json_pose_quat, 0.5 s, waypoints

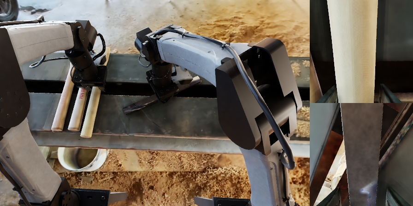R 351 10 13, -1 0 -100, -88 -48 1, 50. L 369 243 12, -2 0 -100, 1 -100 0, 44. Camera 49 3 554, 44 5 -90, 5 -100 -3
{"right": {"position": [0.351, 0.010, 0.013], "rotation": [0.002, 0.860, -0.510, -0.005], "gripper": 0.050}, "left": {"position": [0.369, 0.243, 0.012], "rotation": [0.002, -1.000, -0.007, 0.011], "gripper": 0.044}}

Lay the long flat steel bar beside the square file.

{"left": {"position": [0.370, 0.243, 0.015], "rotation": [0.002, -1.000, -0.007, 0.008], "gripper": 0.045}}
